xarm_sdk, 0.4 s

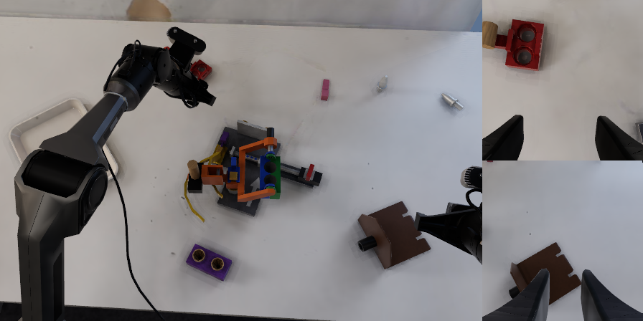R 224 -316 250, 61 -8 -79, -11 -99 2, 23. L 531 142 90, 39 -16 -91, -47 -88 -4, 55. Camera -1 -14 873, 43 4 -90, 6 -100 -2
right.set_servo_cartesian([224.2, -316.1, 250.2, 178.7, -38.2, -5.7])
right.set_gripper_position(199)
left.set_servo_cartesian([531.3, 142.4, 90.1, -177.2, -24.9, -29.4])
left.set_gripper_position(466)

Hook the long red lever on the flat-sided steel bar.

right.set_servo_cartesian([224.0, -315.9, 250.2, 178.7, -38.3, -5.7])
right.set_gripper_position(189)
left.set_servo_cartesian([575.8, 170.1, 82.7, -172.6, -29.8, -37.4])
left.set_gripper_position(476)
